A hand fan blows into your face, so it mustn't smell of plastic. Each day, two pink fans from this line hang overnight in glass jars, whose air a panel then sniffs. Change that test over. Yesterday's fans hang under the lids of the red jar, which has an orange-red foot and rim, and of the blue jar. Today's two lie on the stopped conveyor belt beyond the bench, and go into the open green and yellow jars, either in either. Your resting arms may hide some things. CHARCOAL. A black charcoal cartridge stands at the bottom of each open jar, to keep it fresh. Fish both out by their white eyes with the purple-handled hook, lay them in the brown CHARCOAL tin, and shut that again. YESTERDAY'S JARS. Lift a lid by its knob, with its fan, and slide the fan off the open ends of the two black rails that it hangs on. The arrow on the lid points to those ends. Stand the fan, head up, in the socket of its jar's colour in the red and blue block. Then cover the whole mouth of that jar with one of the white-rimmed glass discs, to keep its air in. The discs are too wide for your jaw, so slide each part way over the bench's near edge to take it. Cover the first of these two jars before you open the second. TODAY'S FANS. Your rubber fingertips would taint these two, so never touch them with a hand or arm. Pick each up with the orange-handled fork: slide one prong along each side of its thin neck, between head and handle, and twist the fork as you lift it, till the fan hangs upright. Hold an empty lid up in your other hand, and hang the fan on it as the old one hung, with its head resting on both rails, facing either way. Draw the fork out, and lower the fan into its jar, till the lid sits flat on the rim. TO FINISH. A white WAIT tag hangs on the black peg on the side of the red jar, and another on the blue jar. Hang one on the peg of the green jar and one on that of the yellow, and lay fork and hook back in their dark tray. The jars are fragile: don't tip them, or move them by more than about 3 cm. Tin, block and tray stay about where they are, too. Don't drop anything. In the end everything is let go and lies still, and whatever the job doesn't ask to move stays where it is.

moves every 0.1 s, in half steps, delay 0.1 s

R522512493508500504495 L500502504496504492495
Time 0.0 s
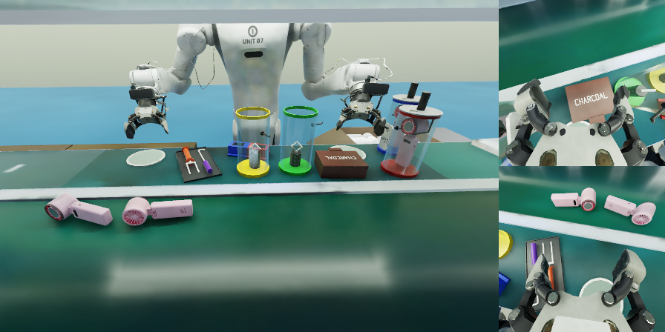C529 R411577428518560422402501478121e406551553 L586573422477559423404497527121e579557544

R543522487516500507495 L498506506491508484495
R585534481529498508487 L495512514484516473486
R607546478537496512489 L493516520478522465489
R627548483545490511480 L492524533478524463482
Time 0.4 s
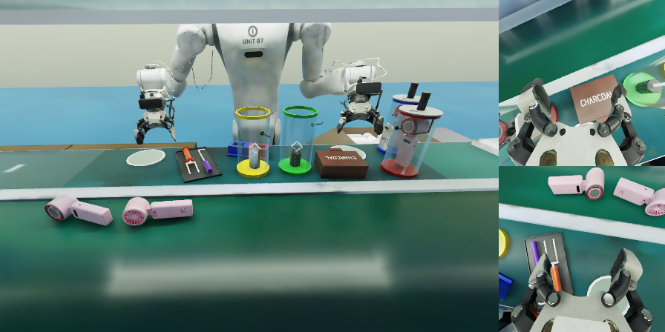C529 R424586426512576437402499480108e402554539 L586574424479554418409520536107e578554550

R628552488551490509485 L492528539478524461487e514444573
R610542494552488507478e451476309 L492532543478526461481e537430576
R592532497552488505485e420412294 L491538551480530459487
R546522499553486515479 L493540552480528459481
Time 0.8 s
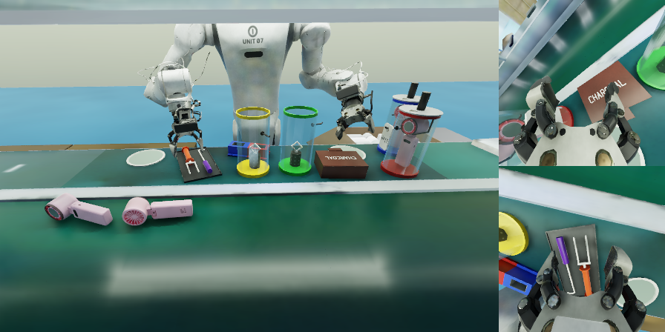C529 R448596427514595471404506474082e395552507 L585577431478543412427553544086e580544562

R534516502557488517486 L495540554480526459487
R522506501559488523481e509348307 L495542556480528459481
R514500499562488528487e545342313 L495544558480528459487
R508492496556490535485e576344327 L498546560478528459482
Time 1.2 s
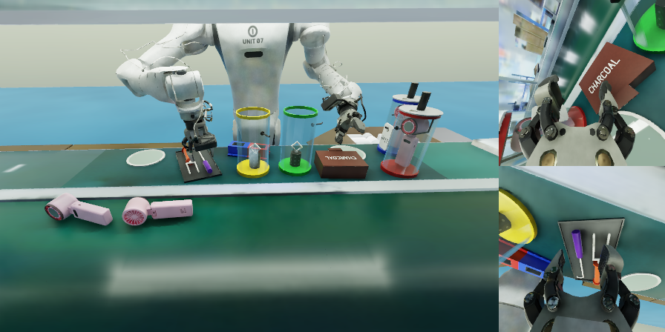C529 R457599432508599509406511467059e394530475 L585583440473534410457580543063e584534569

R502486492550490539491e603354350 L496548560478528459487
R497484486534492534491e598388396 L497548556482524463484
R495488482517492523495 L495544552484522467489
R500496496511496513500 L496534540488516475490
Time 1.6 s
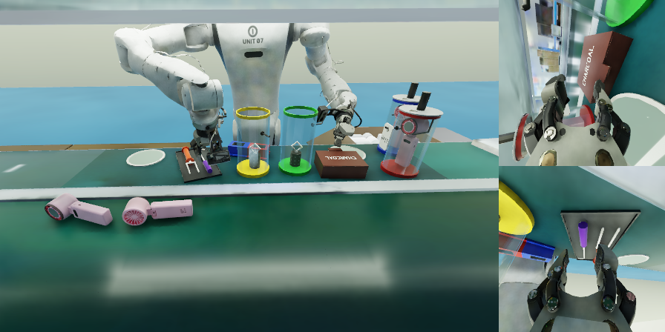C529 R459597432487592536407502463047e409511453 L584592452465528410491594532043e586530571

R502500500509498510500 L498528530493512482494
L497518520495508488495
L499514514498506492500
Re506478496 L498508508
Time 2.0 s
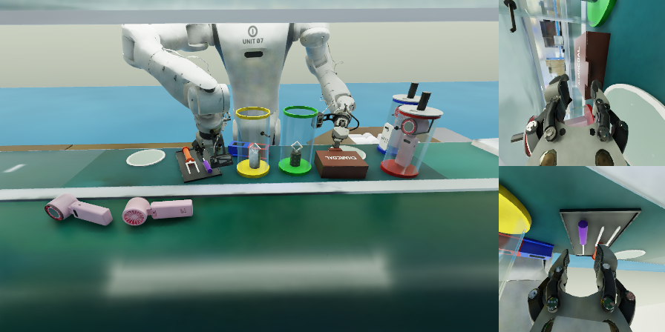C529 R459597432484591539407500462047e413507451 L583595455463527411500596529037e586530571

Re506480496 L500506504
R498498496
hold
hold
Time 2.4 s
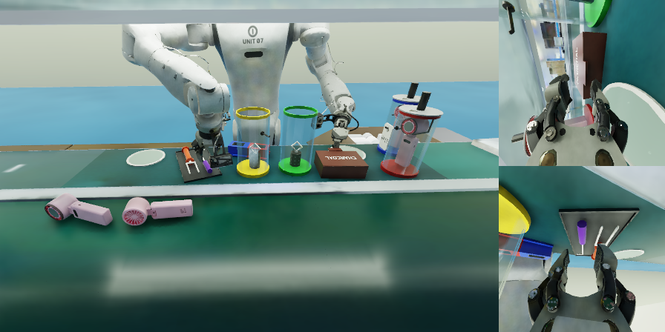C529 R459597432484591538407500462047e414506450 L583595456462527411501596529037e586530571

hold
hold
hold
hold
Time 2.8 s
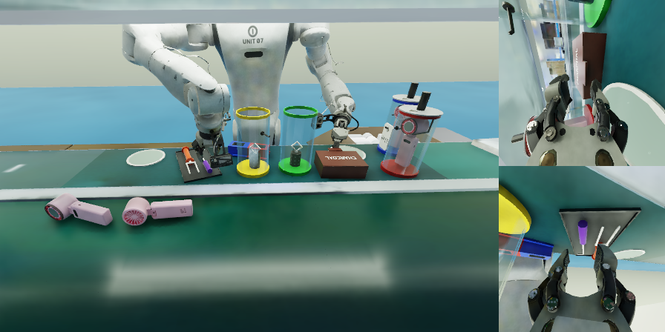C529 R459597432484591539407500462047e414506450 L583596456462527412501596529037e587530571

hold
hold
R498522504 L491506483
R495546510 L482510465
R493556514500500500500 L482500461
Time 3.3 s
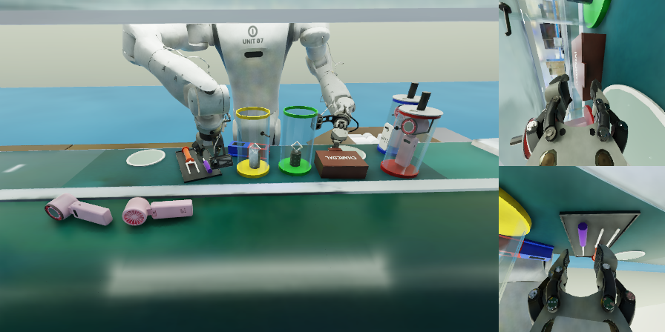C529 R459601432485591538407500462047e415507450 L582597453462528412501596530037e587531570

R495552512e512508495 L488488469
R496538508e516496493 L492458474
R494526504 L497432476
R498512500500500500460 L500422470502500500500
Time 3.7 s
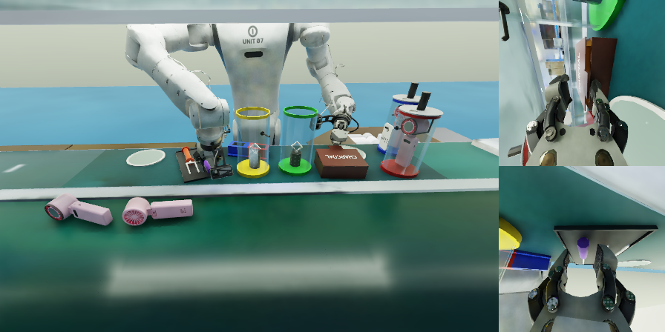C529 R458609433485591538407500462047e417508449 L580590447462528412501595530037e588532569

R500504502500500500460 L500428464510500499500
R500502502500500500466e510482493 L498440462522500497500
R500500502500500500483e514478493 L498448464530502496500
R496500500500498502483 L498454460534502498500e562496464
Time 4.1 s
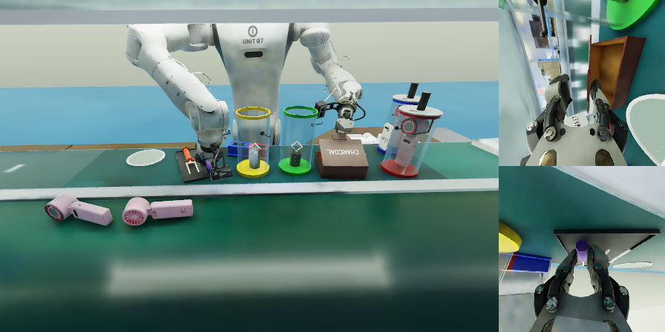C529 R459610434485591538407501463018e418508449 L580580441462543418501589546037e595530567

R498500502500498500483 L497458454534502496500e567512446
L495460452534502496500
L497462450534502496500
Re516480493 L497466444532502496500
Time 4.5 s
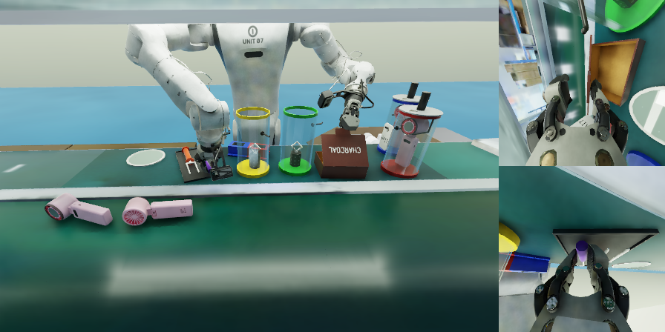C529 R458610434485591538407501462018e418506449 L579575434463565434501572570037e608531554

Re518478493 L498470440532502496500e605472372
R496498496 L498476440532502498500e626408362
L503486446538502494500e616382353
L504492440526502492500e580394369
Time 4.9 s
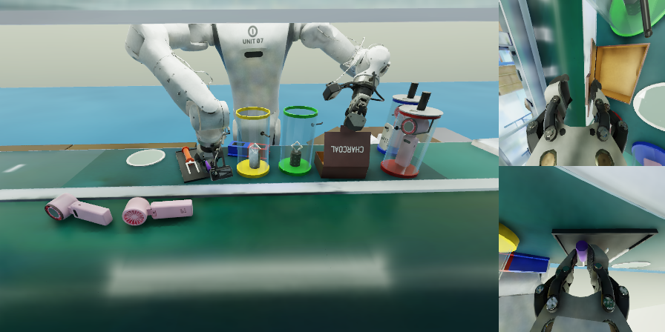C529 R458609434485591538408500462018e420504448 L578571424462578450501554584037e623525532

L506492434510502493500e550402395
L507498449
Re516484495 L504502464
Re516484495 L500502474e513418453
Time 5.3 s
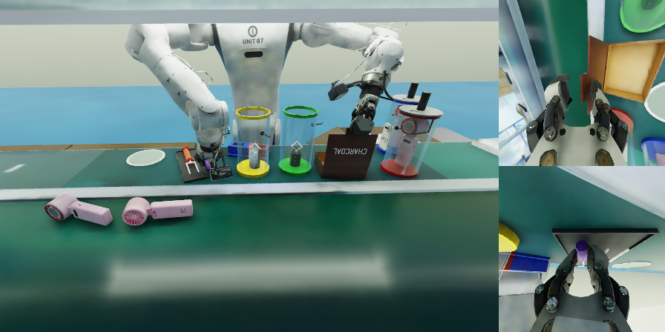C529 R459610434486591538407501462018e420503448 L578570413463581454503551586037e633508514

R496500496 L501502480e510420457
L506504492
hold
hold
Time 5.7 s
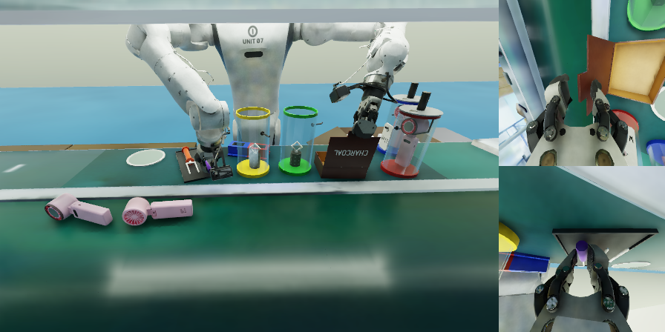C529 R458609434485591538408501462018e421502447 L578570410464581454504551586037e634500509

hold
hold
hold
hold
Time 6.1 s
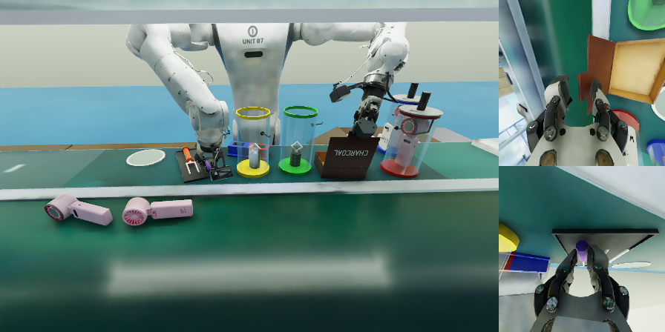C529 R458610434485591538408501462018e421501447 L578570410464581454504551586037e634501510

hold
R500474500 L509482512
R500448500 L517464521
R512410505492496492490 L524458537502496500500e492562563
R527388510481492483490 L525460543504492500500e490546561
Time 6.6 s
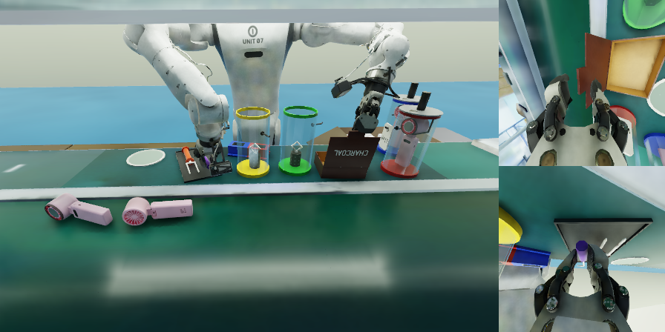C529 R459601434486592536408501461018e417494450 L581565414464582455503549587037e633506515

R537368514470484474490 L528486566514484495504
R537362516464480468490 L531510586524478493500
R537358514462478466490 L534544598531472490508e497476548
R533356512460478466490e403466584 L540564596537468488506
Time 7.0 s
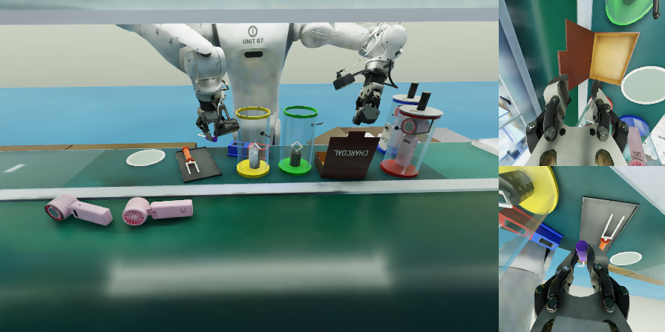C529 R466574437503599514415509449018e402480460 L588567430475589463491536593042e632509525

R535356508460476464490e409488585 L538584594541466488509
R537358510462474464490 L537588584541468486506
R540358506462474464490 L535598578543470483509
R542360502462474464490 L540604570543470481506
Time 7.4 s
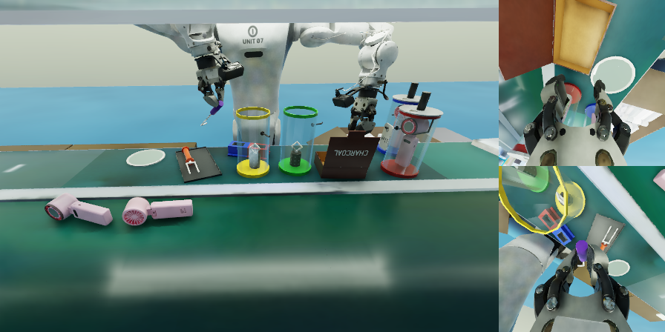C529 R475543438531594488431513429018e386477477 L597587448492599490467507594053e633502521

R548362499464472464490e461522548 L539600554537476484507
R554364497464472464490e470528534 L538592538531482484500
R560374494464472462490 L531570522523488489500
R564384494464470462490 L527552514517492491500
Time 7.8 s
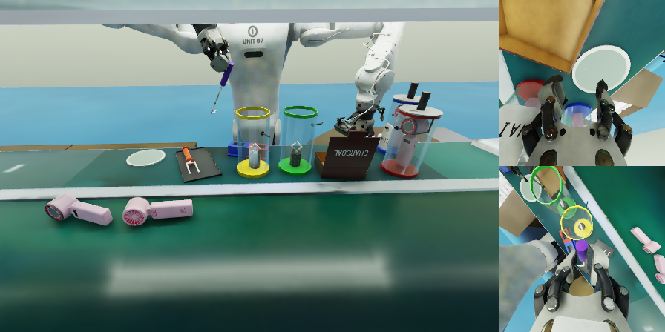C529 R485519438554580475448510415018e380479484 L602602454500600507455493589058e634495507

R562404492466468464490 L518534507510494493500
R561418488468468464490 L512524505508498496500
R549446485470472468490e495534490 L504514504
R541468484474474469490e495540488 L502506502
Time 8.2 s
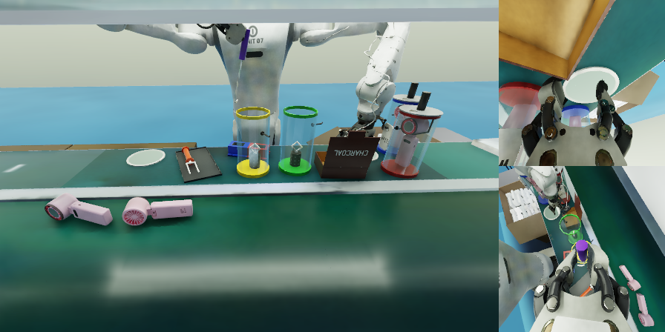C529 R498502436578557474470497405018e379483485 L605607455502599513453490587058e632491498

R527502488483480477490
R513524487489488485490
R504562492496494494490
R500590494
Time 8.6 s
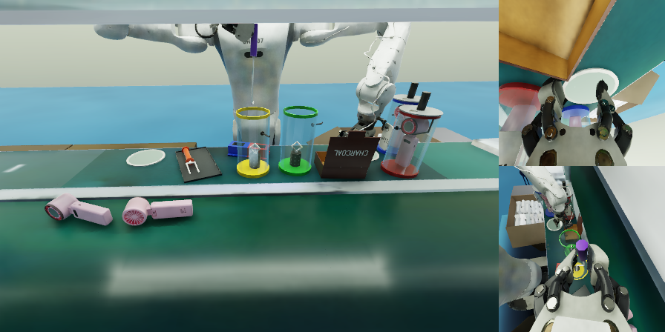C529 R502507432587544477480489403018e378491483 L605607455502599513453490587058e632491497

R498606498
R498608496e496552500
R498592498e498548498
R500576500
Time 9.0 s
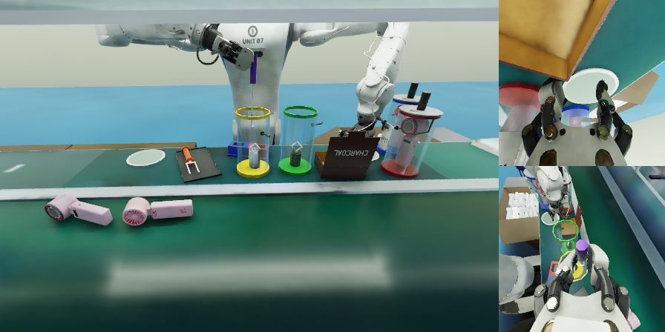C529 R501526431587545477480490403018e377497483 L605607455502599513453490587058e632491497

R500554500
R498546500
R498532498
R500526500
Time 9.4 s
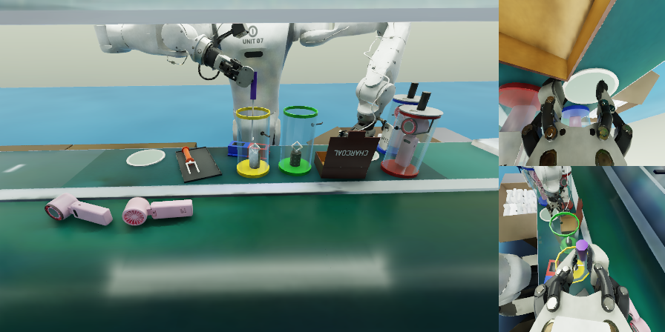C529 R501534431587545478480490402018e377500483 L605607455502599513453490587058e632491497

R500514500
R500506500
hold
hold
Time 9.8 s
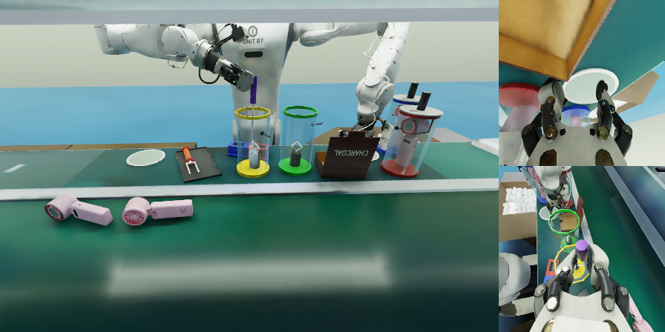C529 R501535431587545478480491402018e377502483 L605607455502599513453490588058e632491497

R500522498502500498490
R502542496504502496490
R503544510
R505534522
R508512532
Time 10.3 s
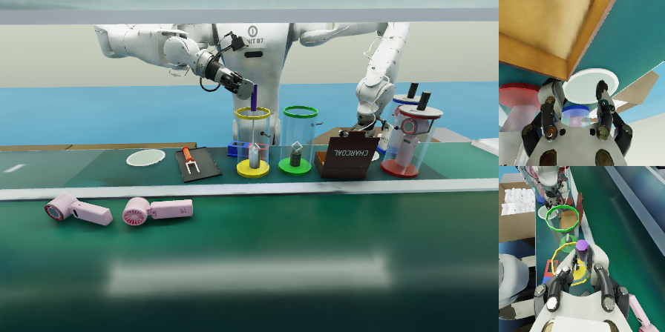C529 R502542432587543478479492403018e377503483 L605607455502599513453490588058e632491497

R508498534
R505474522
R500456508
R498426496500500498490
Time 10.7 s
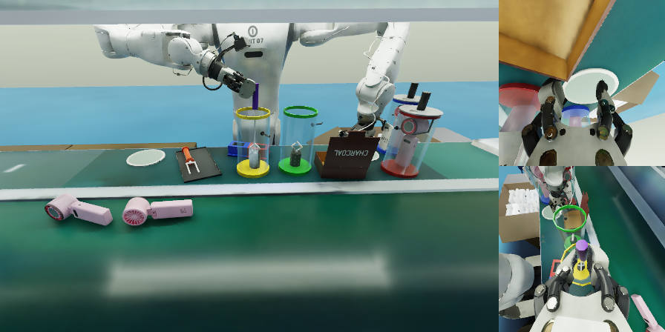C529 R503539436587544478479494402018e377503484 L605607455502599513453490588058e632491497

R498408496e498488504
R496388492500498498490e500484498
R496380492502498498490
R493376486500500498490
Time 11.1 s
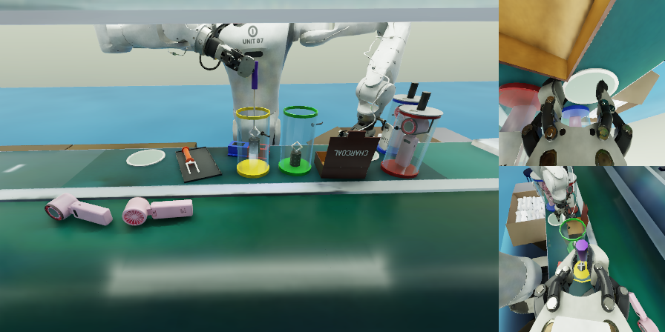C529 R502519436588544481480498402018e377499484 L605607455502599513453490588058e632491497

R495374488500500498490
R493374486502502498490
R493374488e518476473
R495384488500500498490e522480469
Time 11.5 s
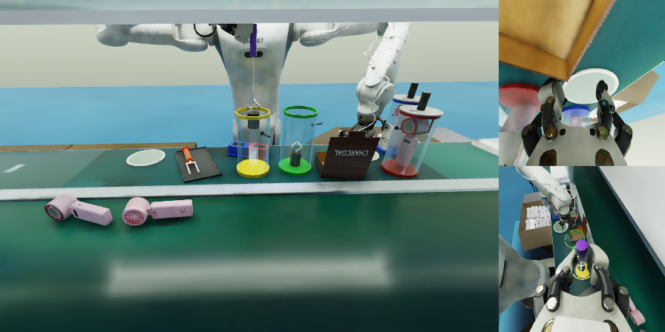C529 R500496434588544481479500402017e379492480 L605607455502599513453490588058e632491497

R502394494502498498490
R524424503502500498490
R547446513502500496490
R572470526504496496490
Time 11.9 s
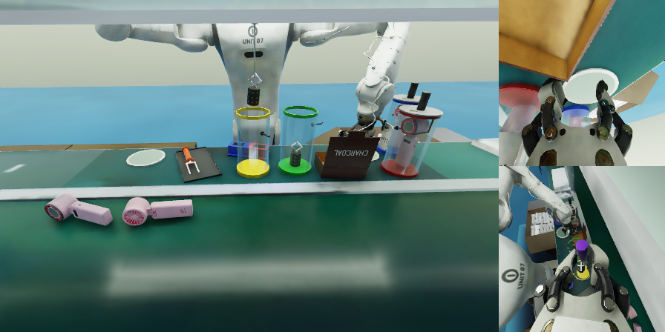C529 R505481434589543483480503402017e385487473 L605607455502599513453490588058e632491497

R586478529502494494490
R594488533502494496490e560492438
R594494531502496496490e566496438
R596500530502494496490
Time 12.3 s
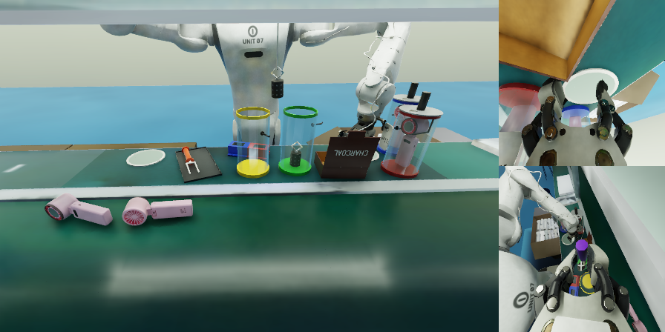C529 R523477439590540486482506402017e396484464 L605607455502599513453490588058e632491497

R596506526
R595518520502498498490
R595522518e580504455
R591534513502496500490e582514457 L499492510494498492500
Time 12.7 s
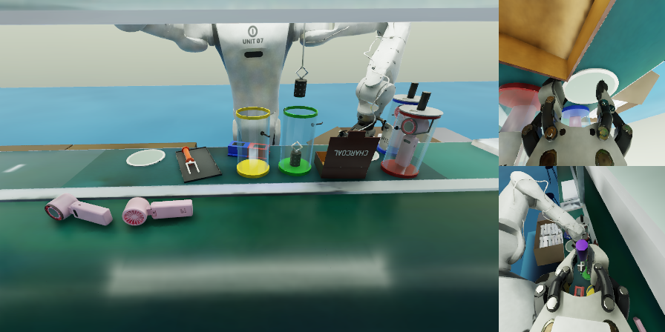C529 R542480443591539487483506402017e410482454 L605607455502599513453490588058e633492499

R591538513 L497484520487496485500
R584548505 L488480531479496477500
R580556503500496500490 L486478533472496468500
R572568496e565536478 L486486531476508463500
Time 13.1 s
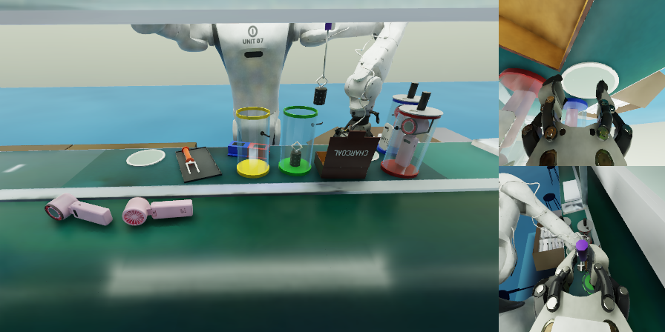C529 R559489444592538489486507401017e425485448 L606603459522598497450513586058e633493503

R566574492502496502490e561544482 L492498527480518461500
R554582491502496504490 L507504518490532463500
R543582487500496504490 L515506517500542466500
R529578486500496504490 L525500513511546475500
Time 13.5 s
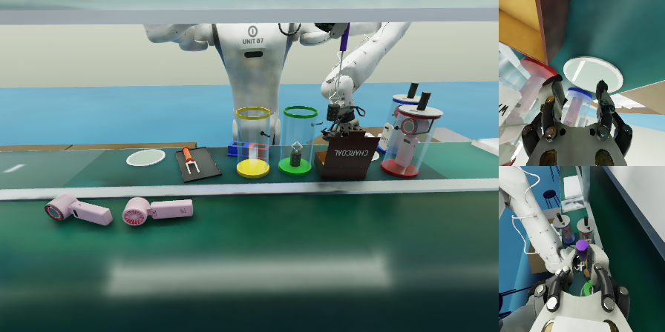C529 R570504442592539492488506401017e434492445 L607603461545587480475534591058e632491495

R519572485500494502490 L525496515519548483500e495476488
R507564486498494502490e506542498 L528492502524542497500e508468538
R501558488e502540498 L526490494530542506500
R498548492500496504490 L521496481531530520500
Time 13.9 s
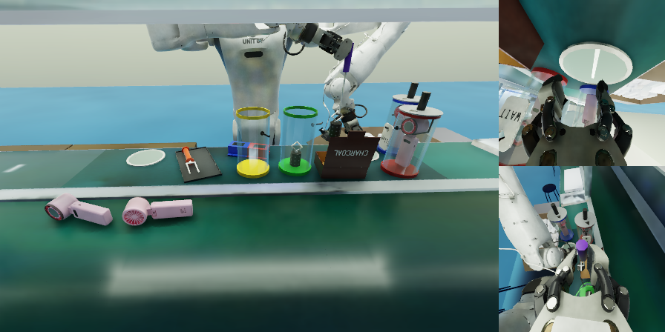C529 R573517439591541494492505400017e437498445 L611603464540590482509516598058e631486493

R496540492498496504490 L518502469534524526500
R493534490498498502490 L522504459531518522500
R492530492498496502490 L514514463529512522500
R492526492 L508514467521506519500
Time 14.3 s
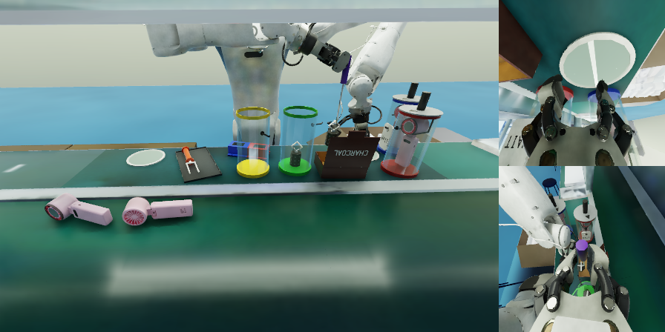C529 R572524438590543497495503400017e436501445 L612605458518598503523493597058e629478491

R494522492 L508512473515504513500
R494520494498498500490 L503508484511504509500
R494516496 L505506488506502506500
R496508496 L504504494
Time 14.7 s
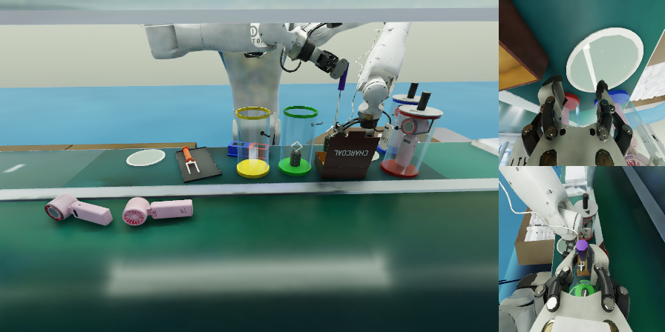C529 R571528437590543497496502400017e435503445 L612607456512599509526488596058e628479488

R498504498 L504500496e491492484
Le493492486
hold
hold
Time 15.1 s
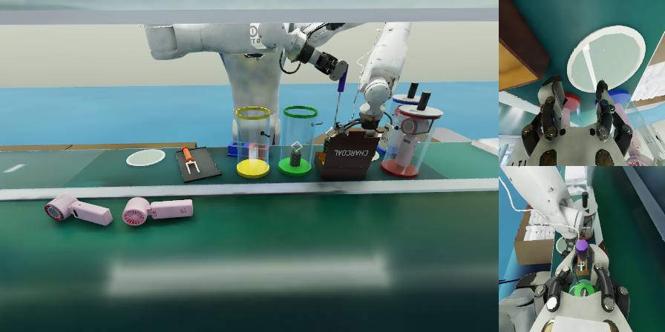C529 R571528437590543497496502400017e435503445 L613607455512599509526488596058e627478486

hold
hold
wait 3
R494520500500498502490 L500512498
R490540501 L502524498502500500500
